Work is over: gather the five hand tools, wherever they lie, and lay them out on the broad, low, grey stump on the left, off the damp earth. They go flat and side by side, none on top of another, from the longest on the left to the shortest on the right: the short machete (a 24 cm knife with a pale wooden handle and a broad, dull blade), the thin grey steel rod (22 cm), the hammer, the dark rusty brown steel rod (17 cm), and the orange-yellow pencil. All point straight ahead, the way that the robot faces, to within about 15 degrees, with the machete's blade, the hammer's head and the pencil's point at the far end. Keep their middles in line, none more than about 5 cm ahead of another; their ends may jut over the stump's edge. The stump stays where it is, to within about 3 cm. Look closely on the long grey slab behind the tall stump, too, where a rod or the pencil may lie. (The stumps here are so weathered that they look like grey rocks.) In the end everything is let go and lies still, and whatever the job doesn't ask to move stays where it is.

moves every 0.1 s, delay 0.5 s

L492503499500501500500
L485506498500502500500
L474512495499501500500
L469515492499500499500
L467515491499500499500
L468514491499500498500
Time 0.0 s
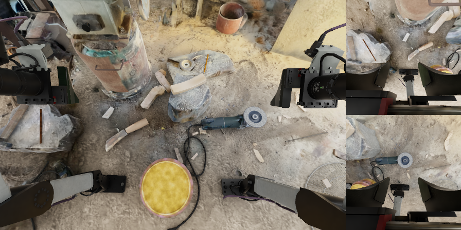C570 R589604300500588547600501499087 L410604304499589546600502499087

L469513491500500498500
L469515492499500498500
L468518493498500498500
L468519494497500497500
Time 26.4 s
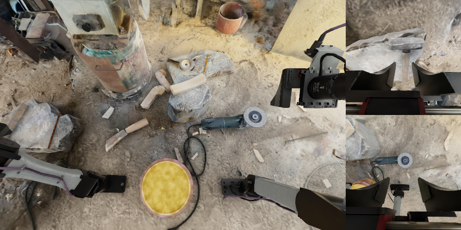C570 R589604300500588547600501499087 L316651287477595479404481520049

L496507503503502501500
L496508502502502501500
L495509502502502501500
L496510501502502501500
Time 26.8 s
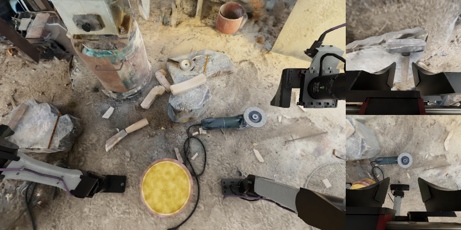C570 R589604300500588547600501499087 L315654287477596482404480520049

L496509502502502501495
L497507503502502501495
L497504504503502502489
L497505504502503501491
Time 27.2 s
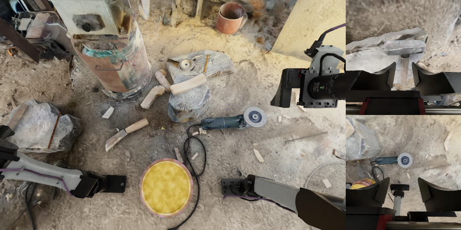C570 R589604300500588547600501499087 L314655286476596482404480520049

L498504504502503501487
L497503504502502501492
L498503503502502501488
L499502502501501500492
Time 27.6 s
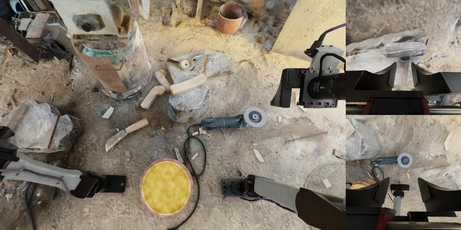C570 R589604300500588547600501499087 L314656286476596483404480520042

L500502500501501500487
L501502500500500500489
L501502500500500500489
L501501500500500499489
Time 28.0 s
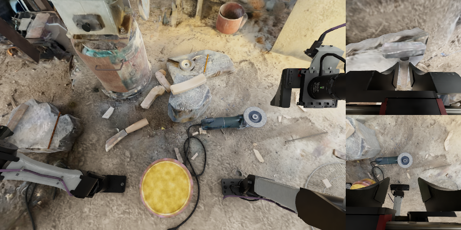C570 R589604300500588547600501499087 L313657287475596484405479521027

hold
hold
hold
L506495497499500498490
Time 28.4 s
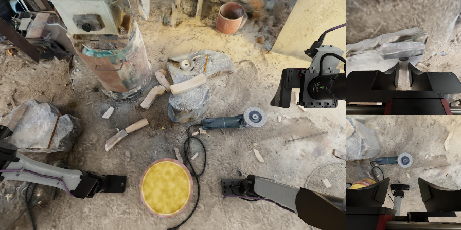C570 R589604300500588547600501499087 L313657287474595485405478522026

L511488495498500496490
L510481498498506497490
L509473501499513499490
L508470503499519500490
L504467505501522503490
L504465507502525504490
L504462509502527505490
L504460510503528506490
L504458510503529507490
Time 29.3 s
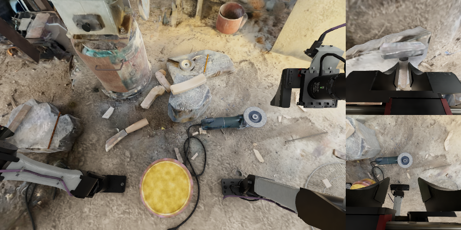C570 R589604300500588547600501499087 L316657286478596484406484530026

L504458511504529508490
L504459511504530508490
L505462512504530508490
L505466513503530508490
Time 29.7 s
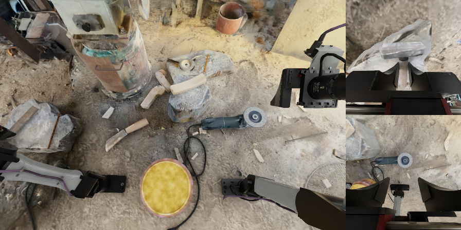C570 R589604300500588547600501499087 L319656286479597488416488553026

L506469513503530507490
L506470514503530507490
L507471515504531507490
L507470517504531507490
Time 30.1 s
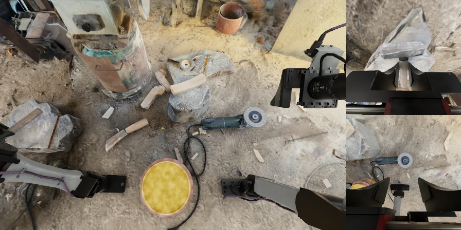C570 R589604300500588547600501499087 L321651287477597494433489574026

L508470517505531508490
L507470517505531508490
L507470517505531508490
L507471517505531507490
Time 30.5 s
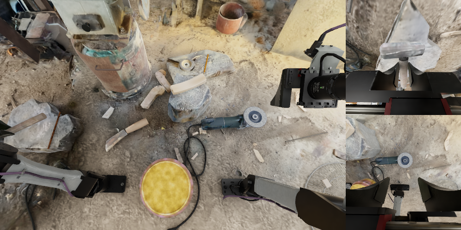C570 R589604300500588547600501499087 L324650287478598499455491589026

L508473517505531507490
L508472517505531507490
L508472517505531507490
L508472517505531507490
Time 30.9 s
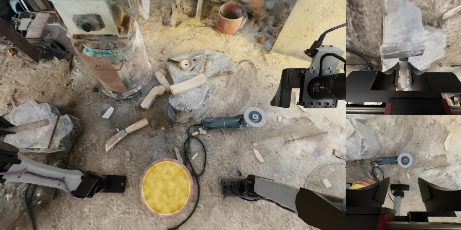C570 R589604300500588547600501499087 L327649289480598506482491598026

L508471517505531507490
L509471517505531506490
L509471517506531506490
L508473518506531506490
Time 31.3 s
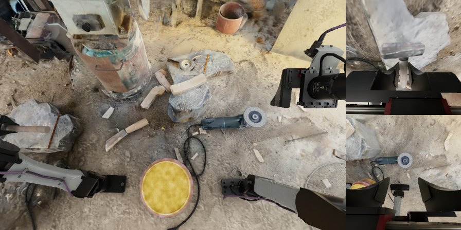C570 R589604300500588547600501499087 L329649291483598511510491599026

L509475517505531505490
L509476517505531505490
L510478517505531504490
L510482517504531504490
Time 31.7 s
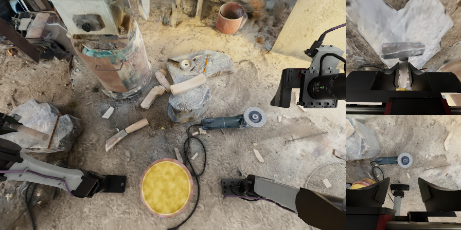C570 R589604300500588547600501499087 L332648293487598516538490592026

L511485516503531503490
L511487516503531503490
L510490516503531502490
L510493516503530502490
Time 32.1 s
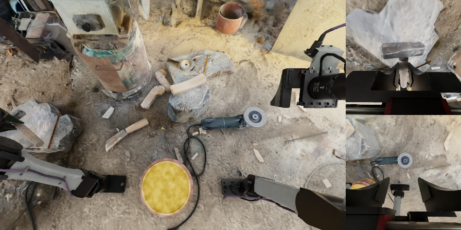C570 R589604300500588547600501499087 L335646296490597520563490577026

L510496516503530501490
L510499516502529500490
L510502515502528500490
L509505515501527499490
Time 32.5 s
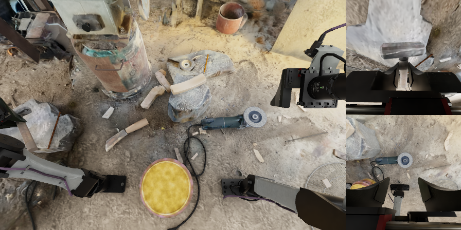C570 R589604300500588547600501499087 L338645298495597522582491556026

L508506513502525499490
L509509512501523499490
L508511510501518498490
L509514509500513498490
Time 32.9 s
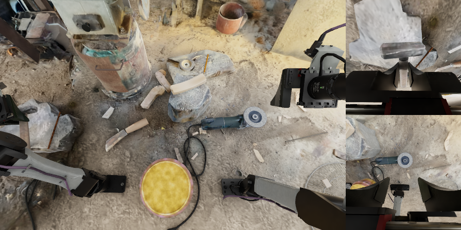C570 R589604300500588547600501499087 L340646300501597522595492532026

L508513508500509497490
L506514508501506498490
L504512509502504499490
L503510509502502499490
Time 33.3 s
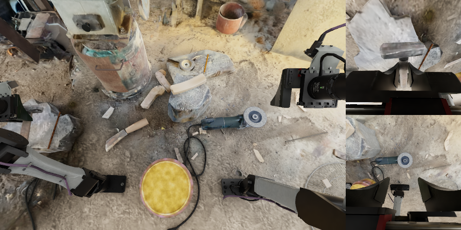C570 R589604300500588547600501499087 L341648302504597522599493511026

L503506510
L501505511503501500490
L502508510
L504508509
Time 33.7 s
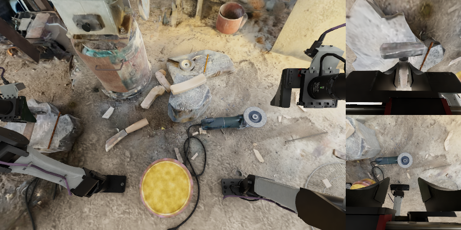C570 R589604300500588547600501499087 L343653301508598520600491504026

L503505509
L503503509
L503503509502501500521
L503502509502501500521
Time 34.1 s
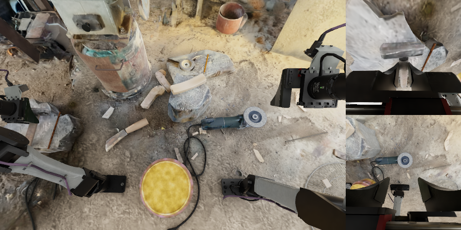C570 R589604300500588547600501499087 L343655302508598520600491504026

L504502509502501499516
L505502508
L504502507
L503502504
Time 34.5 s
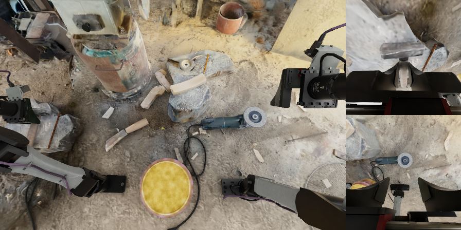C570 R589604300500588547600501499087 L343656302508598520600491504030

L501502501
hold
hold
hold
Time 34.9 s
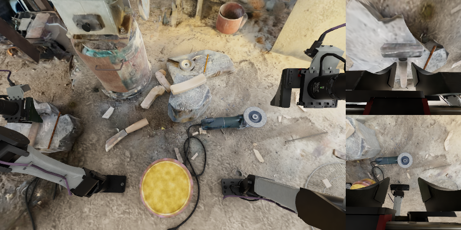C570 R589604300500588547600501499087 L343656303508597522600491503045

hold
hold
hold
hold
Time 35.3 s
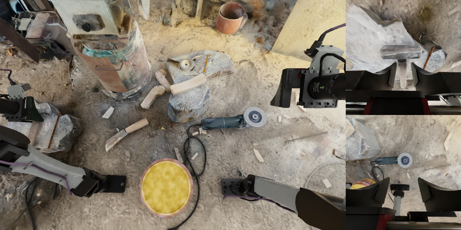C570 R589604300500589546600501499087 L344656304508597522600491502045

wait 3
R507504500500504500500 L503495494498501498500
R515509500500507501500 L506488488497501497500
R523516498499513501500 L503474486498501498500
R530519497499517502500 L497460484500501501500
R523512498501514501500 L494461487
R525511498502517501500 L510468486500503502500
R528513497502520500500 L527473486499506501500
R534519494501524501500 L541475488499509501500
R537521493500526500500 L547476491499511502500
R538521494501527500500 L548482494498513502500
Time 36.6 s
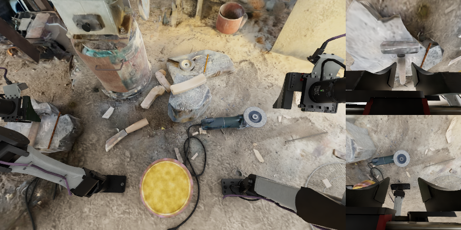C570 R596611298503591541599503486087 L343650302508597522600491503045

R538520494501528499500 L546489495498513502500
R539522495500529499500 L543493494498514503500
R539523495500529499500 L540493495498514504500
R540525495499529500500 L538492497500515506500
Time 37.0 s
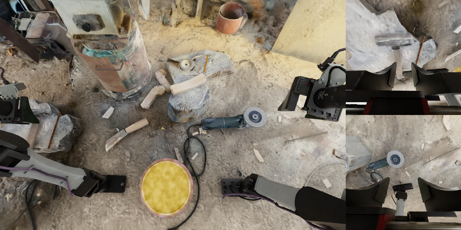C570 R604618296508593537594505466087 L352646299511597521599489499045

R540529495498529501500 L536493498500515506500
R541530495497528501500 L536495497500515507500
R540531494497528501500 L535496498500516507500
R540531494497527500500 L535497498500516507500
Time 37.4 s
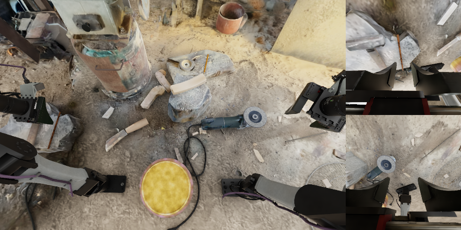C570 R615625293516593532581506442087 L369646298517597515598485487045

R539531493497527500500 L535497498501516507500
R537532492497526500460 L535498498501516507500
R536532491497524501460 L535498498501516507500
R531530492496520501460 L534498499501516506500
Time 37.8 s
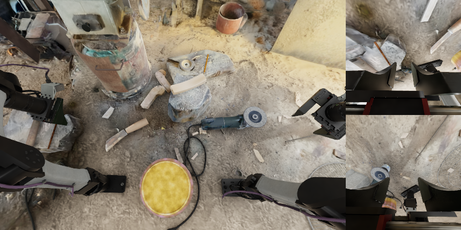C570 R626633291521595524563506422087 L384646298518598511595485471045

R527527493496517501482 L534499499501515506500
R521522494497514500489 L534500499502515506509
R519518494497512499500 L535501499502515506509
R517515495497510499500 L534502500502515505505
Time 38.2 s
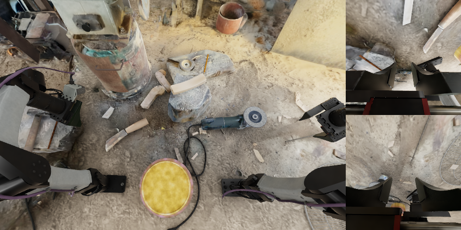C570 R636642289523596516542504410048 L399648298519598506587487453045

R514515495497509500500 L534502501502515505500
R513514495497507500500 L533504501501514505500
R512511495498507499500 L533505501501514505500
R510508496498506499500 L519504501501509505500
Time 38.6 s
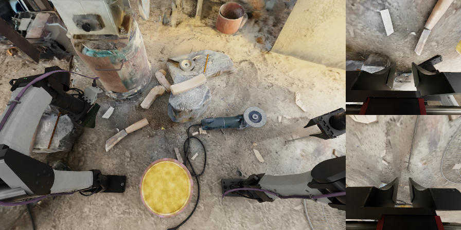C570 R642649288523597510530503405031 L413650298518598502576487437054

R510508496498505499500 L514506501500507505500
R509510496498504499500 L512508500499506505500
R509508496498504499500 L507507500499504505500
R508509496498503499500 L507508500498504505500
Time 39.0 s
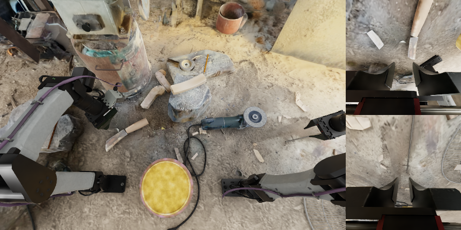C570 R645652287522597508526502403031 L428652298517598498563487423054

R508511495497503500500 L506507501499504505500
R507510495497503500500 L506508501498504505500
R506509494497503500500 L507508501499504504500
R505507495498503499500 L501505502499502504500
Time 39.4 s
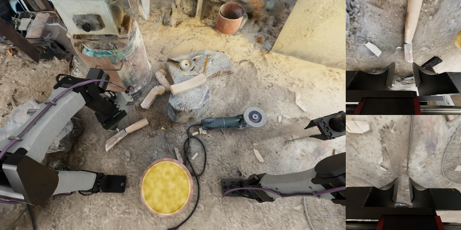C570 R646653288523597508524502403031 L434654298516599496556487418054

R505506495498503499500 L500505502500502504500
R505506494498503499500 L501505501499502504500
R504506493497503500500 L501506502500502504500
R503506494497502500500 L500507501500501504500
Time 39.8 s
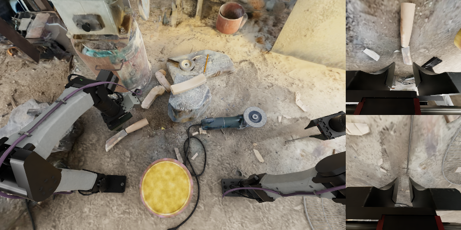C570 R647654288523597508524502403031 L438656297515599493552486416054

R501505496 L499507501500500504500
R500503498 L499507501500500504500
L499506501500500504500
L497504501500500504500
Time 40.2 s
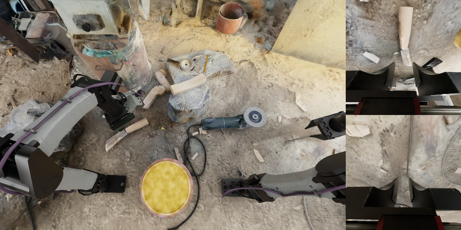C570 R648655287524597507523502403031 L440658297515599492550485415054

L496502501500500504500
L495502501500500504500
L495502500500500504500
L495501500500500504500
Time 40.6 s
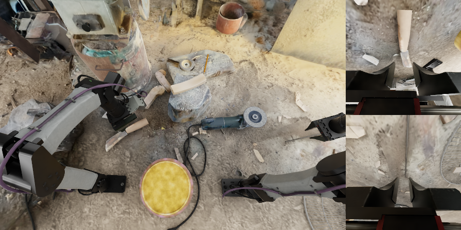C570 R648656286524597505522500402031 L441659298515599492550485415054

L496501500500500504500
L497501500
hold
hold
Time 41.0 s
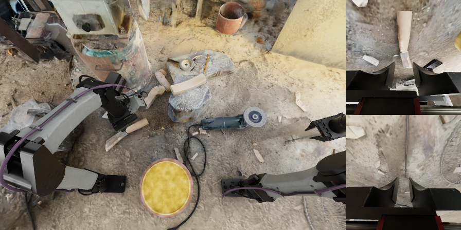C570 R648656286524597505522500402031 L441660298514599492550486415054

hold
hold
hold
L504508499
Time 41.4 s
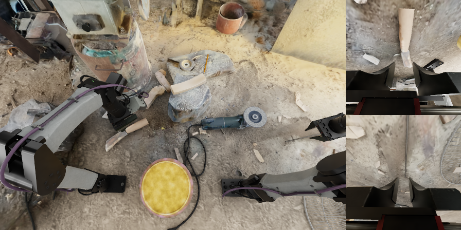C570 R648656286524597505522500402031 L440660298511599492551487415054

L507517498
L510525498
L511529501
L509520505
L508516507503500498500
L507513507503500498500
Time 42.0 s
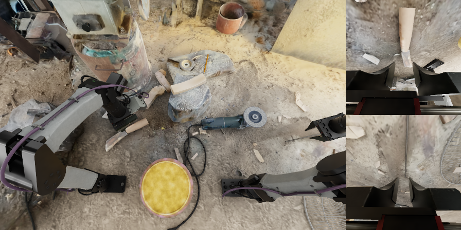C570 R648656286524597505522500402031 L440662297510599491550487415054

L508516505502500498500
L508517503
L506512503
L506510503
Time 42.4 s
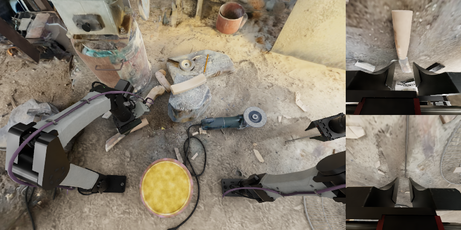C570 R648656286524597505522500402031 L443669296510599490550486415054

L506509503
L505508502
L504508501
L504507502
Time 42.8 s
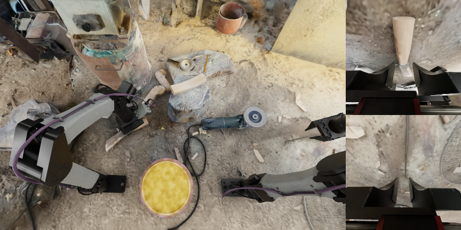C570 R648656286524597505522500402031 L444674297510599490550486414054

L505508501
L505509501
L504507501501500499495
L503504501501500499495
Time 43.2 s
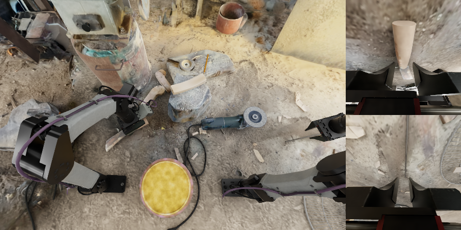C570 R648656286524597505522500402031 L445676297510599491550487414054

L503502501501500498489
L502502501501500499492
L502502501500500499489
L502502501500500499493
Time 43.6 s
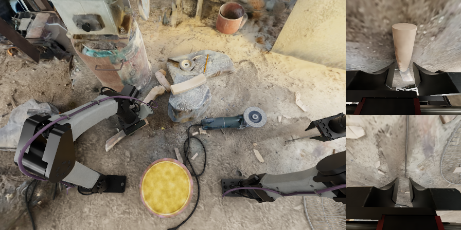C570 R648656286524597505522500402031 L445678297510599491550487414052

L502501501500500499488
L502501501500500499492
L502501500500500499488
L502501500500500499490
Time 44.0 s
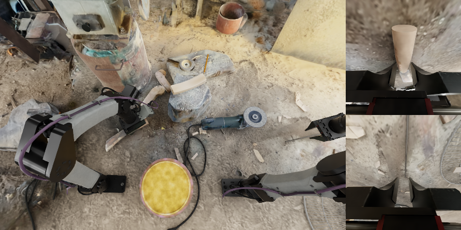C570 R648656286524597505522500402031 L446678297510599492550488414040

L502501500500500499490
L502501500500500499490
hold
hold
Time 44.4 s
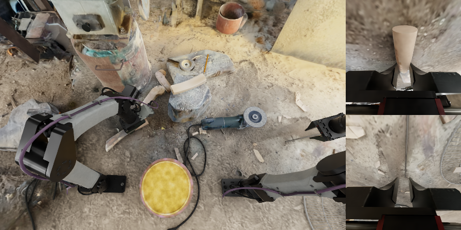C570 R648656286524597505522500402031 L446678297510599492550488414032

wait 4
R505508500 L499493496498500500490
R509516499 L497484493496500501490
R515526498501501500500 L496473498500495499490
R519533498 L495462504505489498490
R516532498 L489452506509483498490
R513527500 L484444509513478497490
R511521502 L478443509514475497490
R510519502 L474449505512473498490
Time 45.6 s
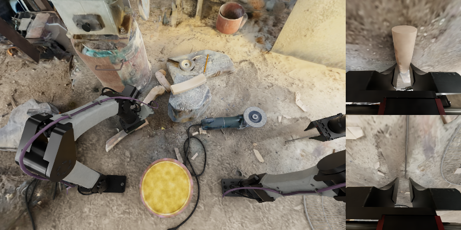C570 R650659286523597504521499402031 L446678297511599491550487415031

R508518501 L472456502509473499490
R505517500 L470460500508472499490
R504514499 L469463500508472499490
R503513499 L469464500509472500490
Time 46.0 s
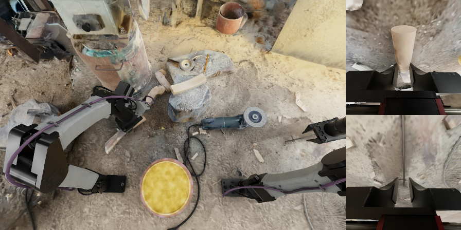C570 R654667286523597503519499402031 L443669299515599502564492424031

R503512499 L469466499508472500490
R502513499 L468468499508471501490
R501511498500499501493 L467470499507471501490
R500509498500499501493 L467470499507471501490
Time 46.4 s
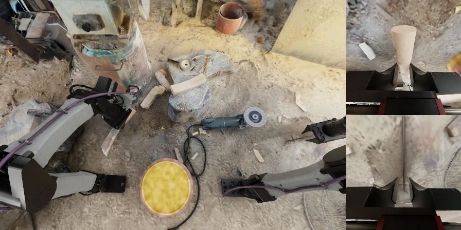C570 R656671286524597504519499402031 L436661300516598512582494444031

R499507498501499501489 L467471499507471502490
R499506498501499501493 L466470500507471502490
R499506498501499501489 L466470501508471502490
R499506498501499501493 L466469502508470502490
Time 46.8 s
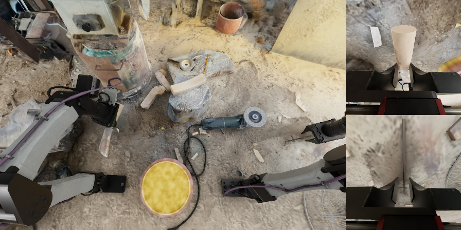C570 R658673287525597504519499402028 L428656300514597520595493468031

R499505498501499501492 L466467503509470503490
R499504499500499500495 L466466504509471503490
R499505500500499500491 L465465506509471504490
R498505501500499500494 L464464506509470504490
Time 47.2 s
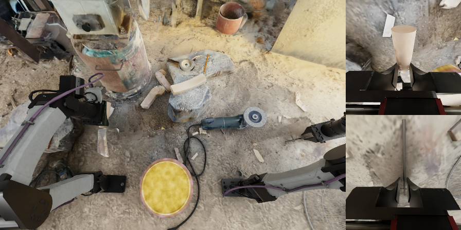C570 R658673286525597504519499402015 L420653298510597523599491496031

R498505501500499500495 L464464506509470504490
R498505501500499500495 L464465504509470504490
R498505501 L463466503508470504490
R498505501 L463467503507470504490
